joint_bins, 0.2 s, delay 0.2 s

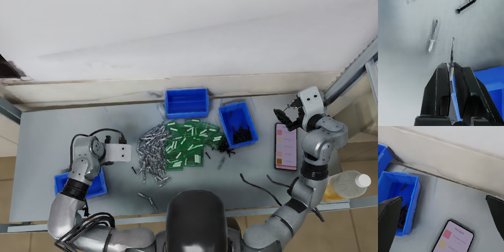R joints -67 -58 -8 11 -14 76 85, 374 -268 197, 71 32 -63, 39 -92 -3, 82. L joints -57 90 -40 -5 -9 22 -86, 251 259 66, 0 -13 -99, -100 -2 0, 7. Camera 51 25 989, 32 -1 -95, -2 -100 0

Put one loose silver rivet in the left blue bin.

128 128 128 128 128 128 128 255 120 132 116 128 123 127 132 0
